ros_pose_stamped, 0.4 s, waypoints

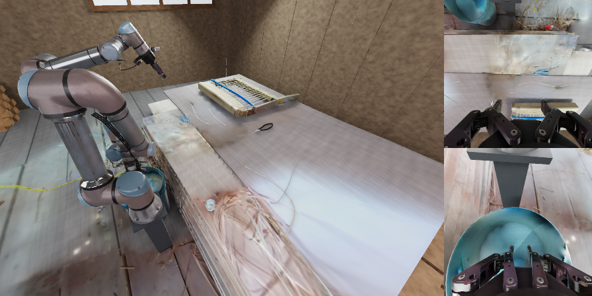R -9 -21 45, -12 -28 -95, -99 9 10, 32. L 380 344 522, 47 2 -88, 0 100 2, 88. Camera 60 -872 919, 41 64 -65, 84 -54 0
right_pose: {position: {x: -0.0090, y: -0.0211, z: 0.0449}, orientation: {x: 0.672, y: -0.725, z: 0.061, w: 0.140}}
right_gripper: {position: 0.0323}
left_pose: {position: {x: 0.3803, y: 0.3439, z: 0.5217}, orientation: {x: 0.004, y: 0.971, z: 0.009, w: 0.240}}
left_gripper: {position: 0.0876}

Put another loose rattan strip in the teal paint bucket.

right_pose: {position: {x: -0.0070, y: -0.0180, z: 0.1358}, orientation: {x: 0.756, y: -0.647, z: 0.024, w: 0.099}}
right_gripper: {position: 0.0319}
